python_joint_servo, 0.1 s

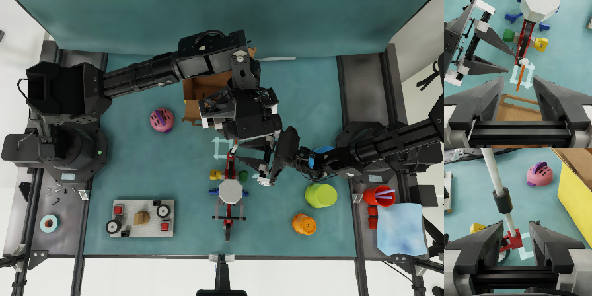R joints 18 3 57 42 -47 -16, -21 -60 124, 23 92 -33, 96 -27 -9, 29. L joints 9 31 -46 -23 104 80, -1 -35 265, -38 -4 -92, -21 98 5, 34. Camera -152 -1 784, 21 0 -98, 0 -100 0
right.servo_j([0.310, 0.056, 0.992, 0.741, -0.818, -0.273])
right.gripper.move(0.029)
left.servo_j([0.162, 0.544, -0.799, -0.408, 1.823, 1.401])
left.gripper.move(0.034)

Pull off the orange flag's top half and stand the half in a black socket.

right.servo_j([0.314, 0.051, 0.989, 0.738, -0.816, -0.273])
right.gripper.move(0.030)
left.servo_j([0.164, 0.543, -0.810, -0.428, 1.835, 1.408])
